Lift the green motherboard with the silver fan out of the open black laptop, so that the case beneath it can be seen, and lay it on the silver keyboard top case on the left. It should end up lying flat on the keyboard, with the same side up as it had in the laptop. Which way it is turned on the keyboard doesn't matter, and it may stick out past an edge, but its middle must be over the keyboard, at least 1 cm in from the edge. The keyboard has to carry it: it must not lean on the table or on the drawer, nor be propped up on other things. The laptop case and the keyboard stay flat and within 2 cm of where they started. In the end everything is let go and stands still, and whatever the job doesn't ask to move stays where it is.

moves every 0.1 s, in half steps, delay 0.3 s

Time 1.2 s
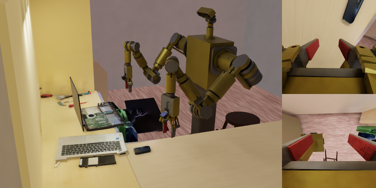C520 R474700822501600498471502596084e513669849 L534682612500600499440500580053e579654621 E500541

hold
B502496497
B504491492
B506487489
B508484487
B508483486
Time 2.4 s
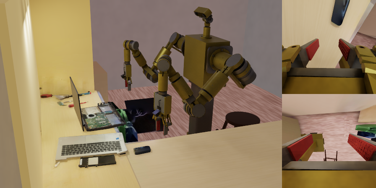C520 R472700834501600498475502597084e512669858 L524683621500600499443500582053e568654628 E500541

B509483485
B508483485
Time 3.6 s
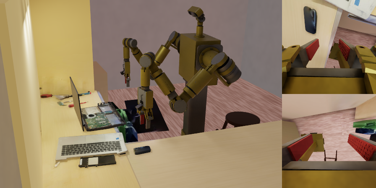C520 R469700856501600498483502599084e511669877 L502683640500600499451500587053e548654643 E500541

B509483486
B509483486
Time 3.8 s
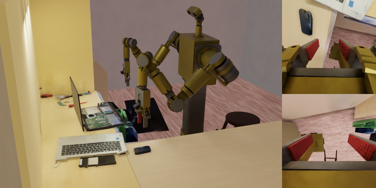C520 R469700859501600498484502599084e512669879 L500683642500600499452500588053e545654645 E500541

B509483485
B509483485
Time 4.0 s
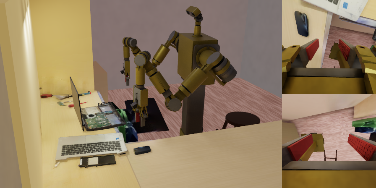C520 R469700863501600498486502599084e512669883 L496683646500600499453500588053e541654648 E500541

B508483485
B508483485
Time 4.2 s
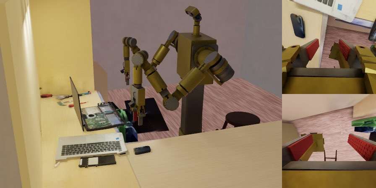C520 R469700867501600498488502599084e512669886 L493683650500600499454500589053e538654651 E500541

B508483485
B509483485
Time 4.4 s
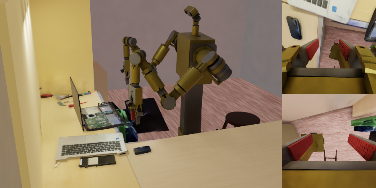C520 R469700871501600498489502599084e512669889 L489683653500600499456500590053e535654653 E500541

B509483485
B509483485
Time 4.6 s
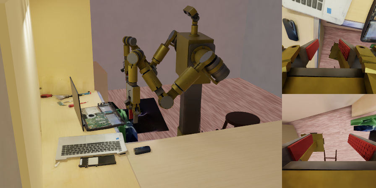C520 R469700874501600498490502599084e512669892 L487683656500600499457500590053e532654656 E500541

B509483485
B509483485
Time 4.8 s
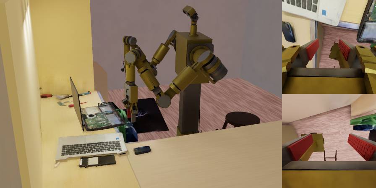C520 R469700878501600498492502600084e513669896 L483683660500600499458500591053e528654659 E500541

B509483485
B509483485
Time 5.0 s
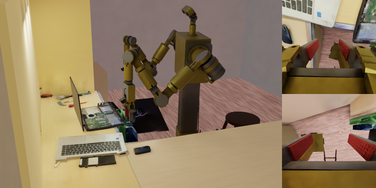C520 R469700882501600498493502600084e513669899 L480683664500600499460500592053e525654662 E500541

B508484486
B508484486
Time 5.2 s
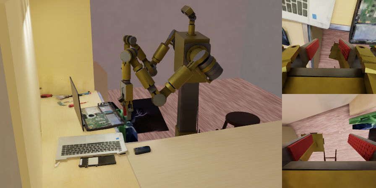C520 R469700885501600498494502600084e513669901 L478683666500600499461500592053e523654664 E500541

B506488489
B505492493
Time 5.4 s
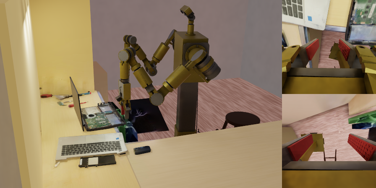C520 R469700890501600498496502600084e514669905 L474683671500600499462501593053e519654668 E500541

B503496496
hold
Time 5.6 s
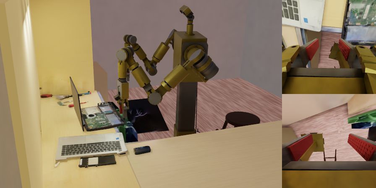C520 R470700893501600498498502600084e514669907 L471683674500600499464500593053e517654671 E500541

hold
hold
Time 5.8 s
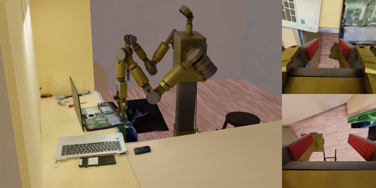C520 R470700895501600498498502600084e515669909 L470683676500600499464500593053e515654672 E500541

hold
L489502513e496496504
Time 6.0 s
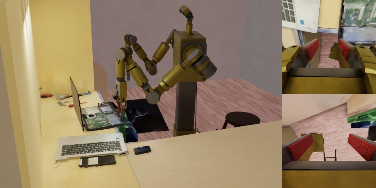C520 R470700895501600498498502600084e515669909 L470683676500600499464500593053e515654672 E500541

L465510550502502498500e485488519
L441520597504506498500e474476537
L426528634504506498500e467468550
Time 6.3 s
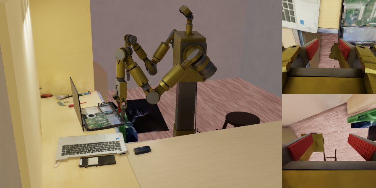C520 R470700895501600498498502600084e515669909 L469683677500600499464500593053e515653673 E500541

L427534654502506498500e464458562
L437538659e466454568
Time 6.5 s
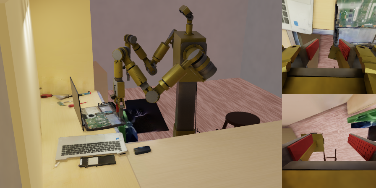C520 R470700895501600498498502600084e515669909 L465685684500600501465500594053e513652675 E500541

L450540645496500500500e470452566
L461536620496498500500e476454561
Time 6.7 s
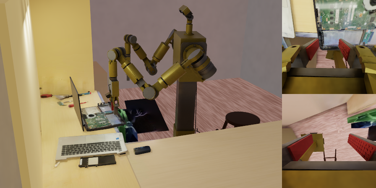C520 R470700895501600498498502600084e515669909 L454689704501600502467498594053e509647683 E500541

L473526589496496502500e485462549
L485514549e492478530
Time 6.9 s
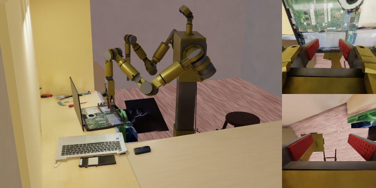C520 R470700895501600498498502600084e515669909 L449693717501600502467498594053e506644688 E500541

L495504516e497492510
hold
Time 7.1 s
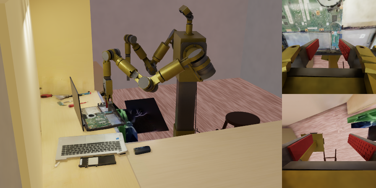C520 R470700895501600498498502600084e515669909 L444697732500600500465500594053e504639695 E500541

hold
hold
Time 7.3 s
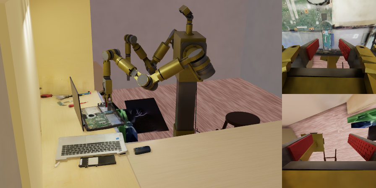C520 R470700895501600498499502600084e515669909 L444698734500600500466500594053e503637697 E500541

hold
L500512496
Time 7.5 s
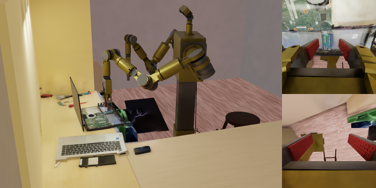C520 R470700895501600498499502600084e515669909 L444698734500600500466500594053e503637697 E500541

L500524494
L500524494
L500520498
L500518500
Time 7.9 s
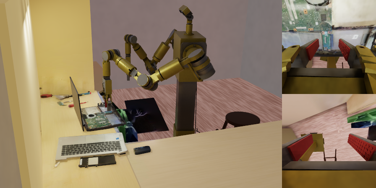C520 R470700895501600498499502600084e515669909 L444700734500600500466500594053e503638697 E500541

L502514500e499496486
L502510500e497494484
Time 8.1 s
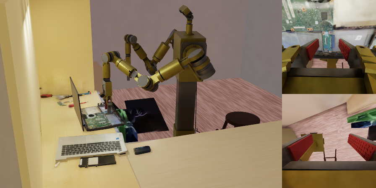C520 R470700895501600498499502600084e515669909 L443701734500600500465500594053e504639696 E500541

L498504496498500500460
L498502498500498500460
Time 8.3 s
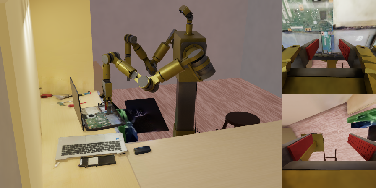C520 R470700895501600498499502600084e515669909 L444704734500600500466500594053e504640695 E500541

L500500498500498500460
L502500500500500500467
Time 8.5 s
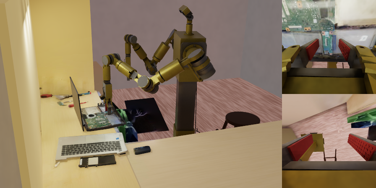C520 R470700895501600498499502600084e515669909 L444705733500600500466500594042e504639694 E500541

L500500500500500500467
L500500500500500500467
